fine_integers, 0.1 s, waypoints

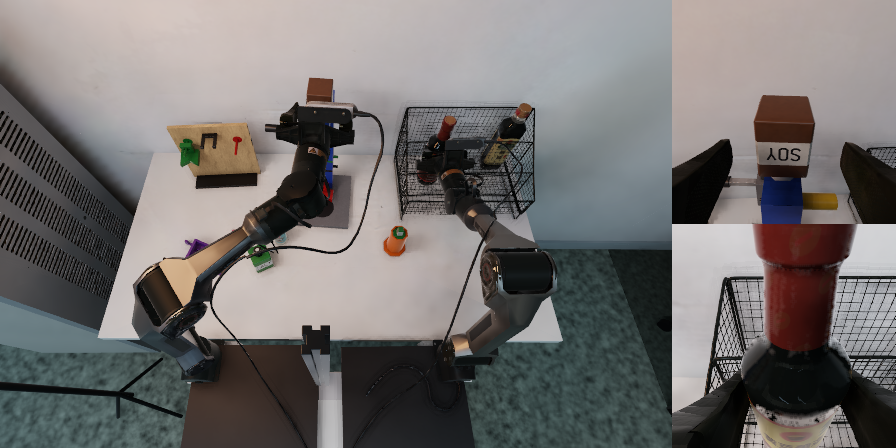R 499 -285 213, 93 1 -37, 3 -100 3, 62. L 408 22 438, 98 -7 -18, -7 -100 -1, 80. Camera -110 0 965, 46 -2 -89, 0 -100 2
49877,-28512,21325,25944,558,17593,6159,40847,2225,43755,23746,-945,19879,7957

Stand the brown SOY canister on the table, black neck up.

49699,-28172,19105,26186,553,17588,4774,40812,2232,43756,23762,-1024,19886,7993
